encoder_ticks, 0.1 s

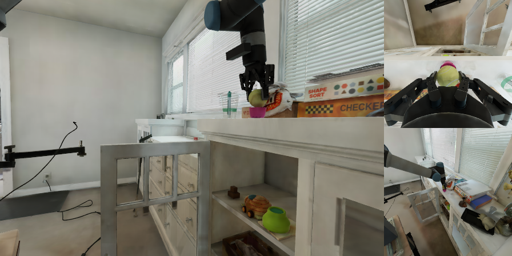R joints -198 -51 80 -127 -89 177, 747 -94 72, 13 -3 -99, 26 97 0, 57. Camera 186 -443 -11, 63 78 -4, 78 -63 1
-201,1467,2963,603,1030,4064,57

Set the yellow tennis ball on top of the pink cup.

-201,1467,2963,602,1030,4064,39
